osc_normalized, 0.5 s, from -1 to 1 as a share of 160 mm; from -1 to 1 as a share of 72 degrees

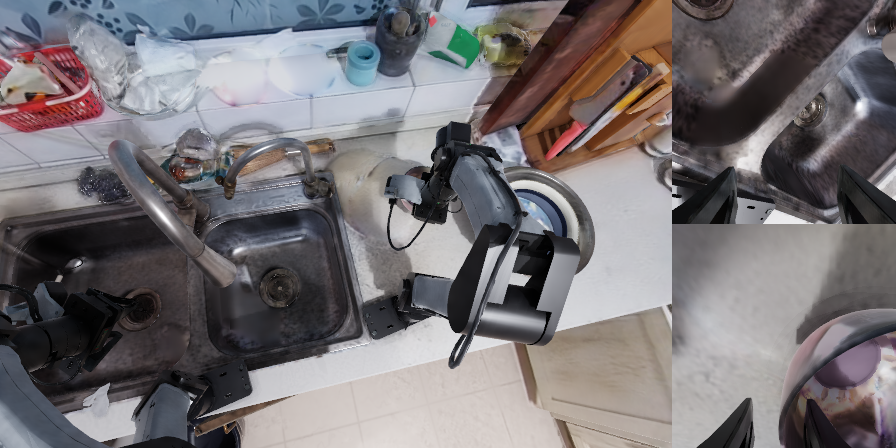R 187 -341 236, 7 -5 -100, 81 -58 8, 31. L 161 279 316, 21 -29 -93, 59 -72 36, 59. Camera -1 -2 907, 31 -20 -93, -37 -93 7

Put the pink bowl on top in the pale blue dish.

[-0.024, 0.014, -0.042, 0.008, 0.014, -0.001, 1.00, 0.000, 0.000, 0.000, 0.000, 0.000, 0.000, -0.22]
